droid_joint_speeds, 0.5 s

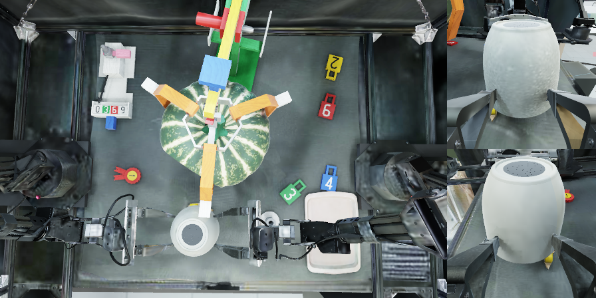R joints 26 18 41 31 -51 -12, -139 10 107, -3 97 -23, 100 2 -6, 63. L joints -47 7 66 -50 -66 11, -140 131 102, -3 -97 -23, -100 2 6, 62. Camera 0 -2 853, 9 0 -100, 1 -100 0

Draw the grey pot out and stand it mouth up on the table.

[0.02, -0.16, 0.09, -0.08, 0.01, 0.42, 0.01, 0.10, -0.16, -0.05, 0.12, 0.12, -0.28, 0.03]
